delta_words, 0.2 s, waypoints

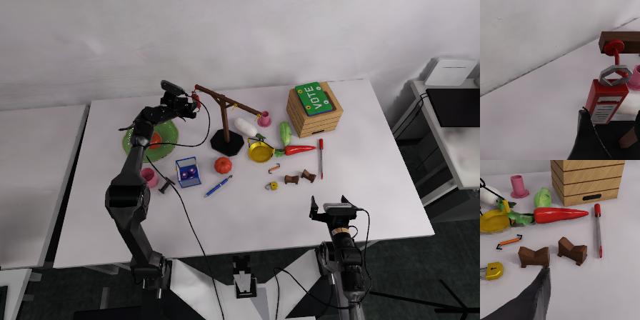R 284 902 341, -2 36 93, 100 3 1, 99. L -203 773 677, 45 51 74, 85 1 -52, 38. Camera 1034, -2 87 49, 100 3 0

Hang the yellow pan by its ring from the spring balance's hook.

R right 0 L left 6 up 5 near 11 tipaway 0 open 1
